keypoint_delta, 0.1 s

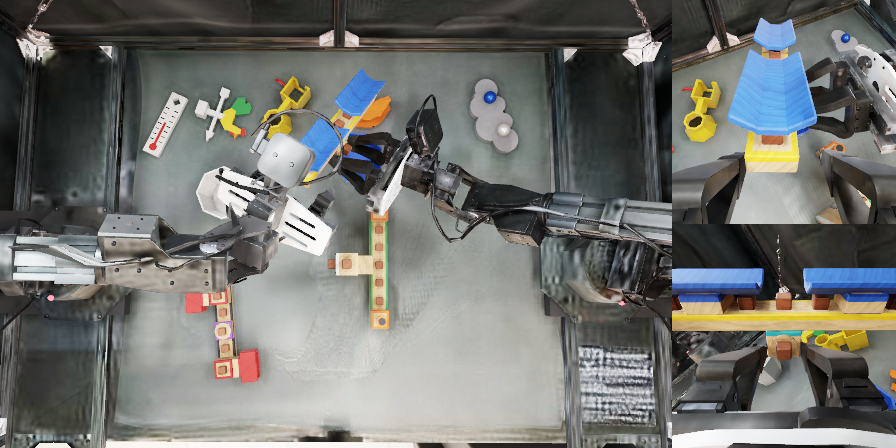R 10 682 178, -89 21 41, 46 49 74, 31. L -35 625 117, 40 74 54, 86 -10 -50, 55. Camera 864, 1 100 10, 100 -1 0

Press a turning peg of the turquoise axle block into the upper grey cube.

R502510498507517508497503489 L498499503504500499496500504
